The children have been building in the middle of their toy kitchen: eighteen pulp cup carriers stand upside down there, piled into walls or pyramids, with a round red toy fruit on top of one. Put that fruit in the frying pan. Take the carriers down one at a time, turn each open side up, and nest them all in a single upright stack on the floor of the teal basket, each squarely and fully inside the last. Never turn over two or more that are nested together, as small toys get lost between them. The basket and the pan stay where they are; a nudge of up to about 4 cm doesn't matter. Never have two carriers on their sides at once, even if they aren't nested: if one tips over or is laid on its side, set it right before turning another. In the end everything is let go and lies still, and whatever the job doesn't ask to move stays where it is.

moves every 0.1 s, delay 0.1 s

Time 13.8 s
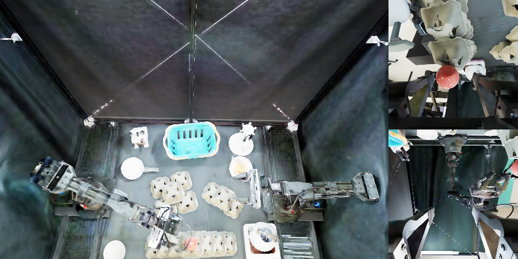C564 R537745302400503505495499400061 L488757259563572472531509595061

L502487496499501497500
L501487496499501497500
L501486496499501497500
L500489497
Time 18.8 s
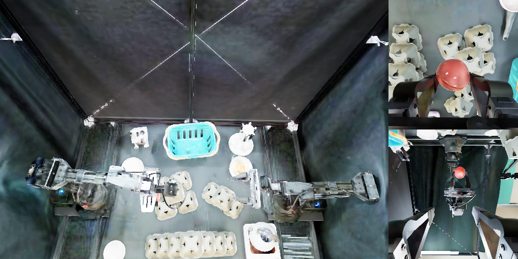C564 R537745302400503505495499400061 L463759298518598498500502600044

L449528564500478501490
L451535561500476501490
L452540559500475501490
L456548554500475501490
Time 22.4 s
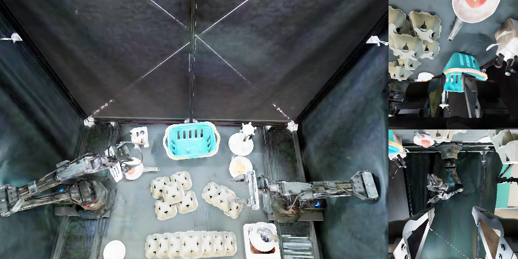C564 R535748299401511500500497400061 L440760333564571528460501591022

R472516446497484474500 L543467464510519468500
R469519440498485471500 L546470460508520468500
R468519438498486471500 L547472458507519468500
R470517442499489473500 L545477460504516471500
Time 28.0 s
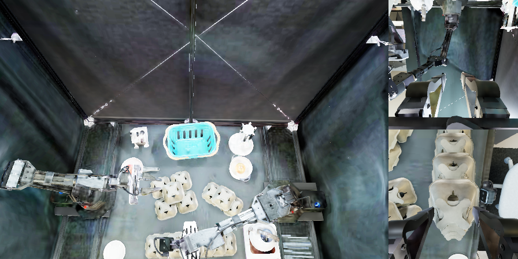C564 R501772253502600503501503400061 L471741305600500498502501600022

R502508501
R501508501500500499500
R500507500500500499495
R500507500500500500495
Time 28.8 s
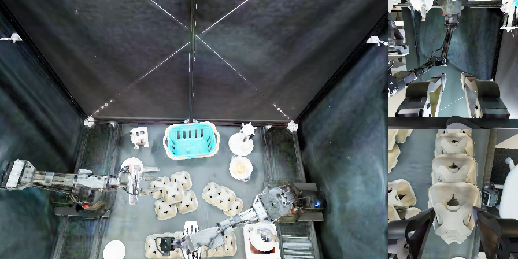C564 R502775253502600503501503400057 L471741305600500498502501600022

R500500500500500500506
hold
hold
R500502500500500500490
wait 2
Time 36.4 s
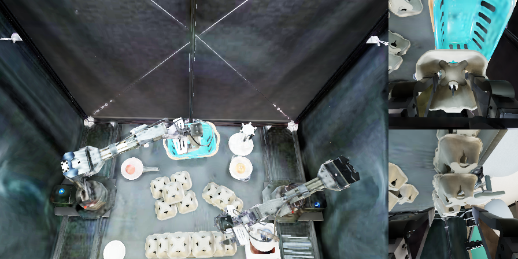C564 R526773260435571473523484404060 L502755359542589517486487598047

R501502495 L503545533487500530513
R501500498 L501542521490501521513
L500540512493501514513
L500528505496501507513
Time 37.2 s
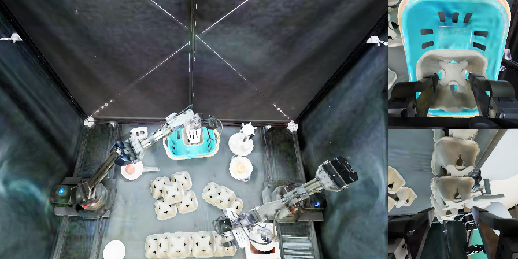C564 R526774259437573473523484404060 L504778372504600502489499599047

L500498499500501500513
L500498499500501500513
L500498499500500500513
L500498499500500500513
L500498499500500500513
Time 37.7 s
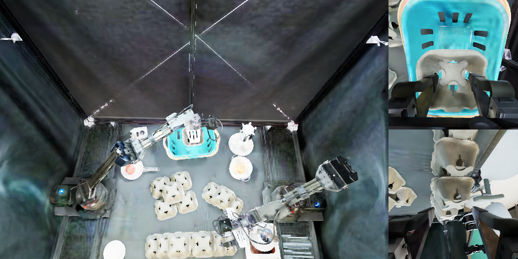C564 R526774259437573473523484404060 L504777372504600502489499599047

L500499499500500500513
L500500499500500500513
L500500499500500500513
R498500499501500497500 L500505499499500501513
R496500498502500493500 L499510500499500502513
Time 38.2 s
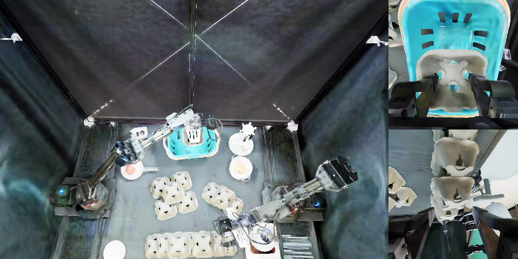C564 R526774259437573473523484404060 L504777372504600502489499599047

R491501495505502485500 L498525500498500503513
R487503494508503478500 L498538500498500503513
R483504492511505471500 L498548500498500503513
R481504491512506467500 L498550500499500502513
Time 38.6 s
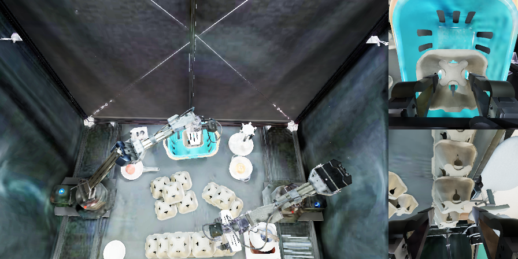C564 R523774257452585480517486402060 L504786372502600500489500599047

R482505492513506467500 L497546500499500501513
R483505492513506469500 L497541500500500501513
R487511494511505475500 L497533500500500501513
R490517495509504480500 L498527500500500501513
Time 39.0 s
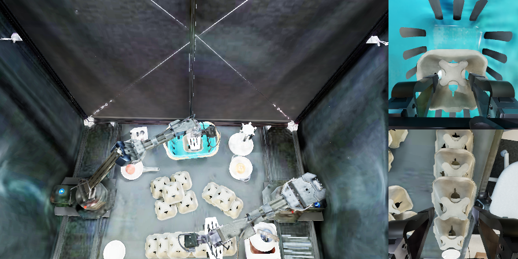C564 R517777254487599496507497400060 L504801372501600500488500599047

R494519497506502488500 L498522500499501501513
R498520498503501494500 L497516499499501501513
R500514500 L497510499
R500509500 L497507499
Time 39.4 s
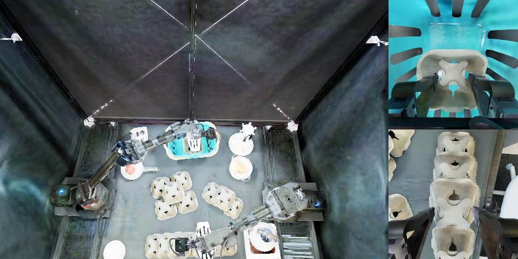C564 R514784253501600503504502400060 L504806372501600500489500599047

R502506501 L497505499499500501496
R503504501 L497505499
R504501502500500499461 L496500499
R504501502500500499461 L496495499
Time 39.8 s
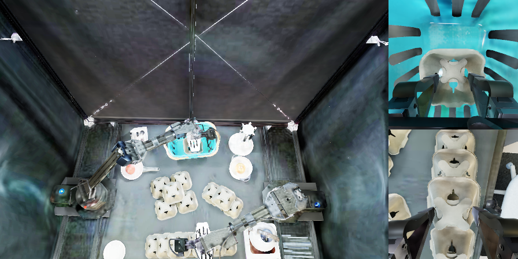C564 R514786253501600502504502400057 L504807372501600500489500599044

R504501501500500499468 L497479500500500501478
R504501501500500499468 L499464500501500499478
R503494502500500499468 L500443500503500495487
R503488503 L501425498505500490500
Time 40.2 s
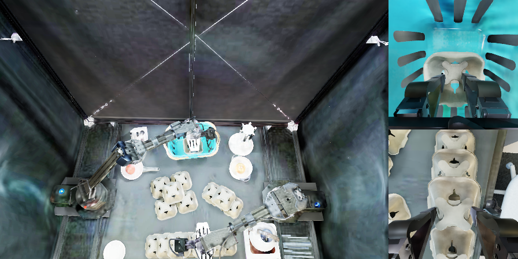C564 R514786253501600502504502400054 L503803371499600499489501599023

R503473510498500504490 L500416491509499483500
R500458516495500510490 L498417483511499478500
R498451531492501522490 L493430472512500474500
R497455546490502529490 L491443462513501471500
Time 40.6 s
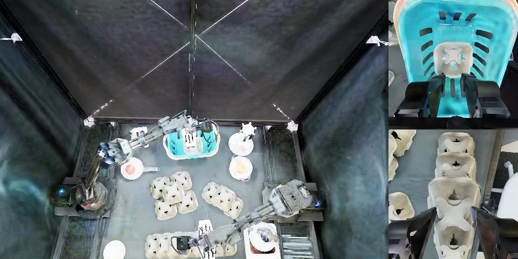C564 R515778255495600499504500400054 L501778369518598508487494599022

R496464552490503535490 L490457456512501468500
R496471554491504537490 L488466452511501467500
R496478550494504539490 L488475449509503467500
R495482549496505540490 L487480447507504467500
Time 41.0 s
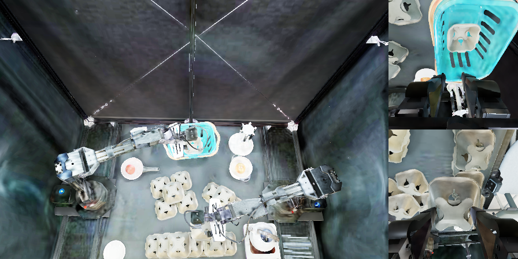C564 R514766272456589490504490401054 L497762354552583521484486598022

R494484546498505540490 L487486446505505467500
R493486545500506540490 L487489445503506467500
R493487544501507539490 L489493443501508468500
R493488542503507539490 L490496441500510469500
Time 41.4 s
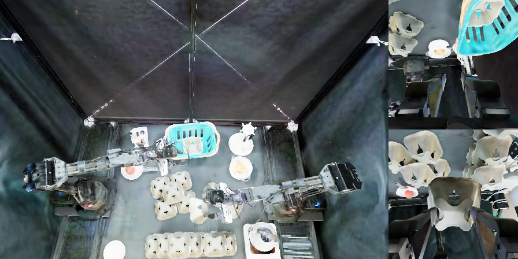C564 R512760287419558492504491401054 L492756336582553522483487598022

R494489538504507535490 L492498441498511470500
R495490534505507532490 L493499441496512470500
R496493527504506526490 L499501444494512473500
R496496523503506521490 L503503447493513476500
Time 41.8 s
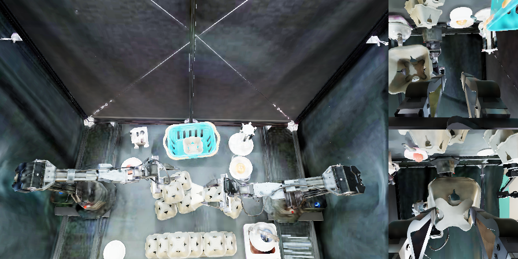C564 R510755299402520500499496400054 L488753317598519509492494600022

R497499517502504514490 L519507461495510485500
R498502513502503508490 L531509474497506492500
R499504508501502503490 L538509486499503498500
R499505505 L539504493
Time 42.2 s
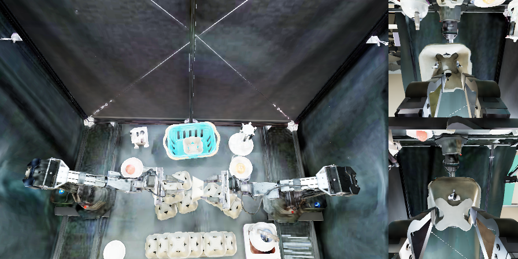C564 R509753303400502504496498400054 L494753305600500499501500600022

R499505504 L533504495
R499505504 L528504497
R500506504 L520505497
R500504503 L514504497
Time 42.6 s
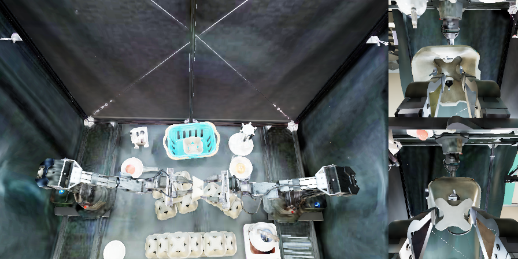C564 R509753303400502504496498400054 L504753304600500498502500600022

R500503503 L509504497
R500502502 L506504497
L504504497
L503504497
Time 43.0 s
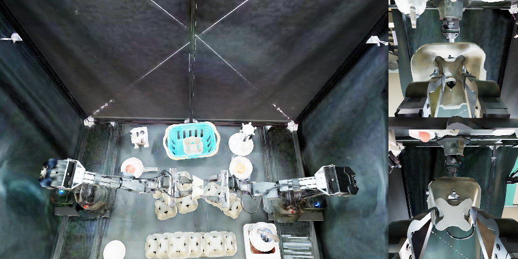C564 R509754304400502505495499400054 L506753304600500498502500600022

L503504498
L502503498
L501501499
hold
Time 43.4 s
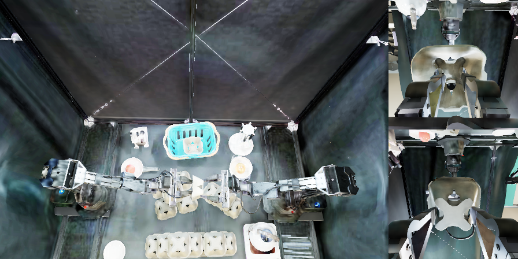C564 R509755304400502505495499400054 L507754304600500498502500600022

hold
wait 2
L500500499500500500538
L500501500500500500538
L500500500500500500525
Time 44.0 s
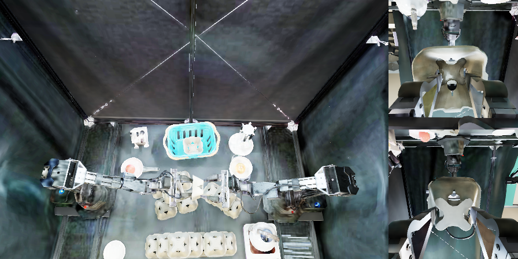C564 R509754304400502505495499400054 L507754304600500498502500600038

L500500501500500500518
L500500501500500500518
L500500501500500500518
R500499499501500500514 L500500500500500500518
R500499499500500500508 L500500500500500500518
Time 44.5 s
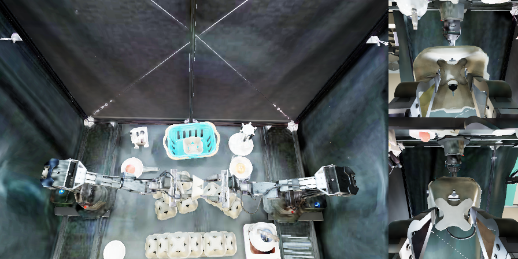C564 R509754305400502505495499400054 L507754303600500498502500600041

R507499499500500500507 L494500503500499501518
R513500499 L489500507500498501518
R530508499497500494500 L481499521502495508518
R544516499495500488500 L475500535504492514518
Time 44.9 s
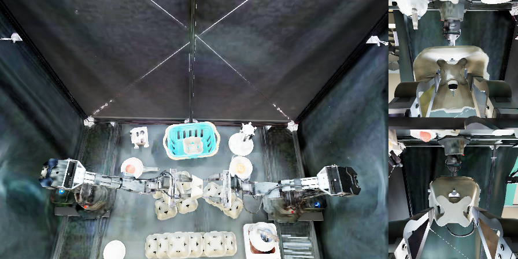C564 R512754304400503506494499400060 L506754304600502498502500600041

R553529499491501478500 L477502554506488523518
R556540499489502471500 L481505564506486530518
R553549501488505465500 L488504567505487534518
R550551501488506463500 L492500566502488535518
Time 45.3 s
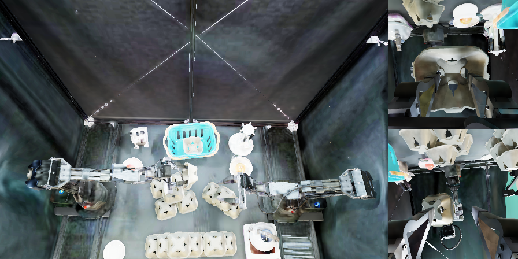C564 R530763303404528505491488401060 L500756320595530511491492599042

R543549499488506464500 L496501566501490536518
R538544496488505467500 L498505565500491537518
R528532497491505474500 L500510563497493538518
R521524499493505479500 L501512561494494538518
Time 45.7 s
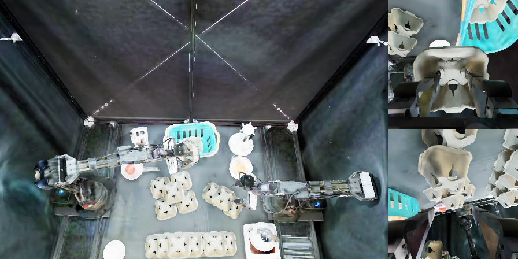C564 R545780303424565505478481404060 L501757342571567521485486598042

R512516500495504485500 L502516558491496537518
R507511501497503489500 L501519555489497536518
R502504501498502495500 L500523547487498533518
L500524538487499530518
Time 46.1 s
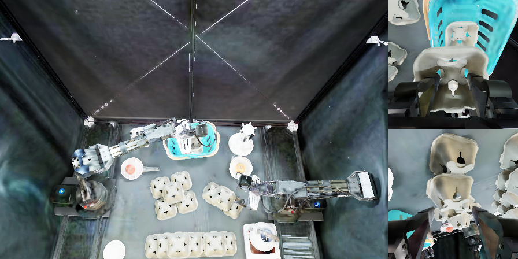C564 R551786302437577504471481406060 L504764362533593515487489598042

R498499501 L499525526489500522518
R498499501 L497524517492500515518
R498499501 L497516509495500508518
R498499501 L497509505497500504518
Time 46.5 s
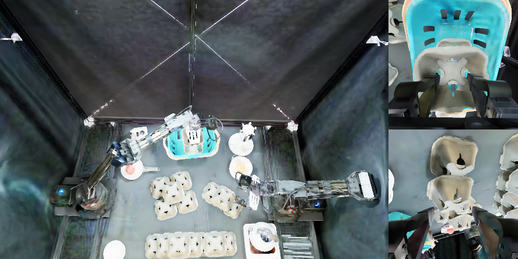C564 R551787303437578504470480407060 L505776371507600504488497599042

R498499501 L498500502499501500518
L498495503500501499518
L497493502500501499518
L496492502500500499518
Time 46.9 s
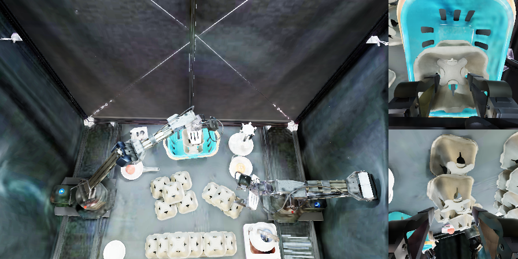C564 R550786303437578504470480407060 L505779371504600502488498599042

L496493502500500499518
L496493502500500500518
L497491501500500499518
L498491501500500499518
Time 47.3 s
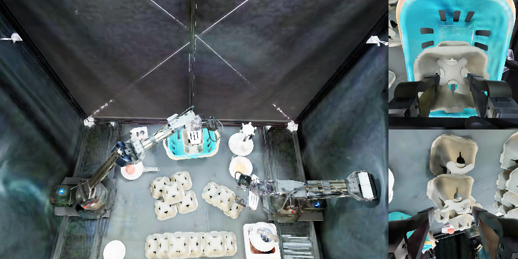C564 R550786303437578504470480407060 L505780371503600502488499599042

L499492501500500499518
L500493501500500499518
L501494500501500499518
L501496500501500499518
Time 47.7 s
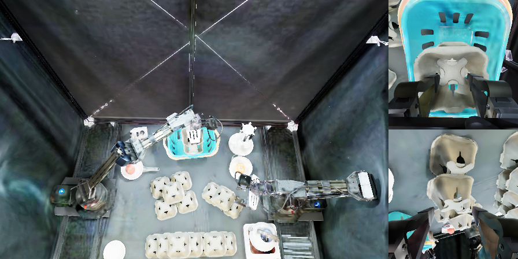C564 R550786303437578504470480407060 L504778372504600501488499599042

L501498500500500499518
L500500499500500500518
L500502499500500500518
L500501499500500500518
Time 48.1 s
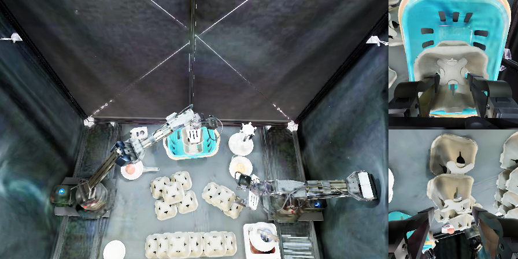C564 R550786303437578504470480407060 L504777372505600502488499599042

L499501499500500501518
L499502499500500501518
L500502499500500501518
L500502499500500500518
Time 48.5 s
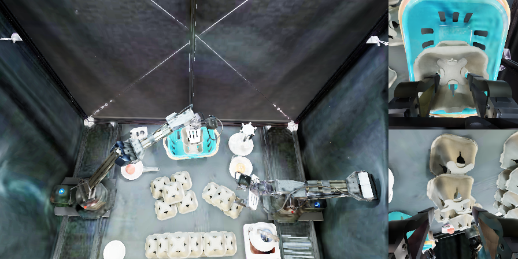C564 R550786303437578504470480407060 L504777372505600502488499599042

L500502499500500500518
L500501499500500500518
L501499499500500500518
L501499499500500500518
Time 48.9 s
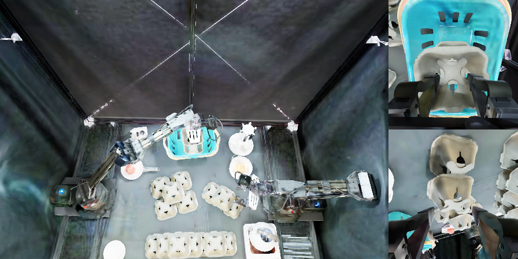C564 R550786303437578504470480407060 L504778372505600502488499599042

L501500499500501500518
L501500500500500500518
L501500500500500500518
L501499500500500499518
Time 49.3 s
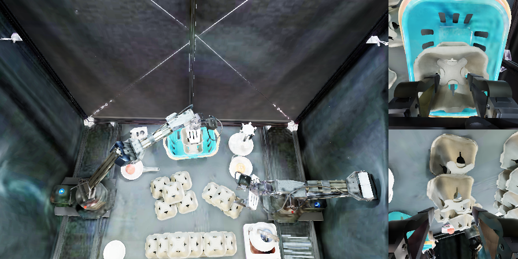C564 R550786303437578504470480407060 L504777372504600502488499599042

L501501500500500500518
L500502500500500500518
L500501500500500500518
L499502500499500501518
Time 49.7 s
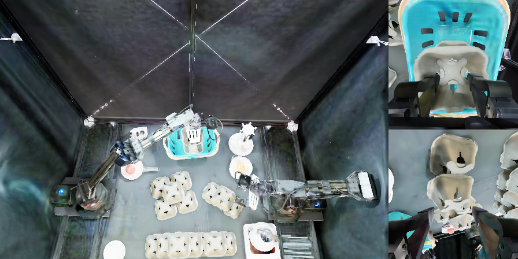C564 R550786303437578504470480407060 L504777372505600502488498599042

L499501499499500501518
L500502500500500500518
L501504501500500500518
L500503500500500500518
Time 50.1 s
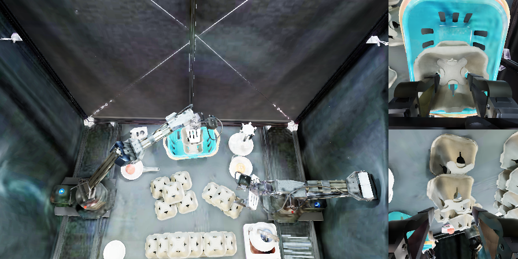C564 R550786303437578504470480407060 L504777372505600502488498599042

L499501500500500501518
L499501499500500501518
L500501500500500500517
L500500501500500500518
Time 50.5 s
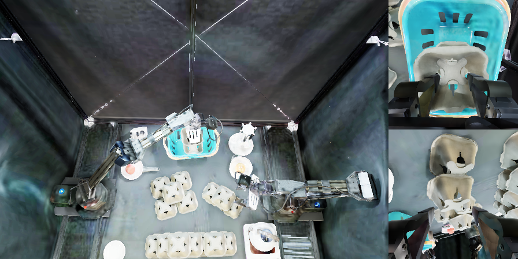C564 R550786303437578504470480407060 L504777372505600502488499599042

L500500500500500500517
R498500500499501496500 L500506500499500501518
R496499500498502492500 L501511499499500502517
R490500500497505480500 L501526499498500503518
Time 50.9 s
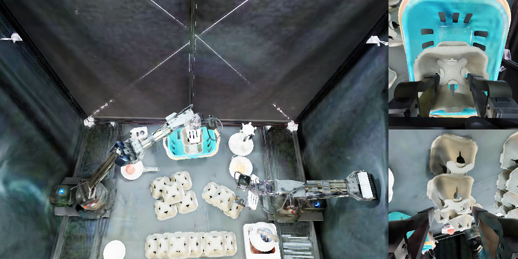C564 R550786303439579503469480407060 L504778372504600502488499599042

R485501500495508472500 L501538499498501503517
R482502500495509465500 L500549499498501503517
R481502499496510463500 L500554499499500503517
R483506499498509466500 L500549499499500502517
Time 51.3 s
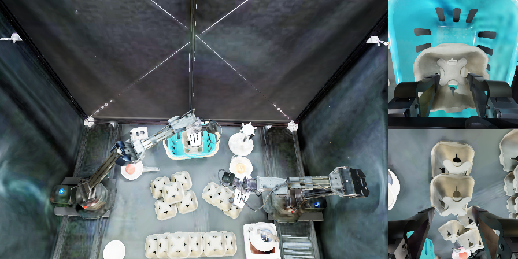C564 R545787304470595503454488412060 L504790372502600500488500599042

R486510499499508471500 L500544498499501501517
R492518499499505482500 L499537497499501501517
R497523499500502490500 L499531498499501501517
R499518499500501497500 L500522498499501501517
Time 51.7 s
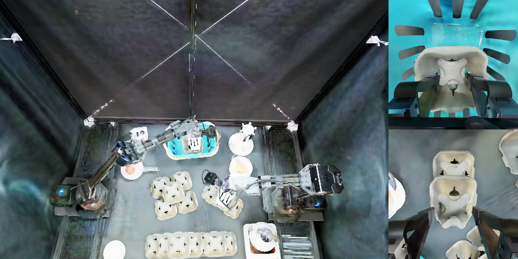C564 R540793304501600501445502417060 L505803372501600500488500599042

R500511498 L499517498500501501517
R503506498 L499510498500500501496
R505503498 L499507497
R506501498500500499461 L498505498
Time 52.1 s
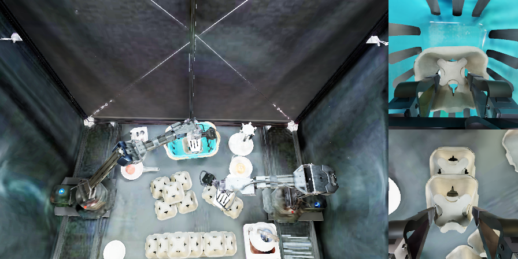C564 R539797304502600501444502417060 L505807372501600500488500599041

R506501498500500499461 L499504497
R505500498500500499471 L499498498
R505501498500500499471 L499492498
R504494498500500499471 L500474498500501499482
